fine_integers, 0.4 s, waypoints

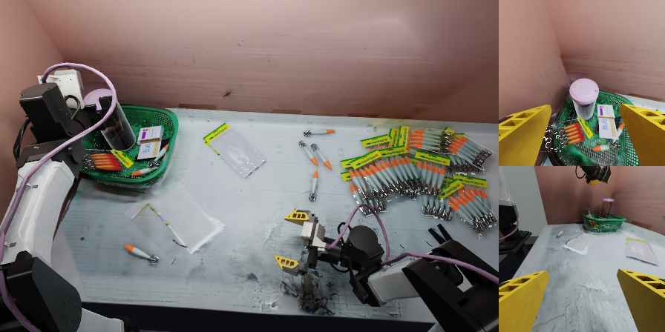R 254 -29 95, 26 96 -14, 97 -25 7, 94. L 494 461 280, 87 27 -41, 28 -96 -5, 94. Camera 42 46 804, 50 3 -86, 5 -100 0
25388,-2864,9455,-14842,-12229,-13626,9372,49450,46068,27990,-24686,-3119,-15793,9388

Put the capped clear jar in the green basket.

done
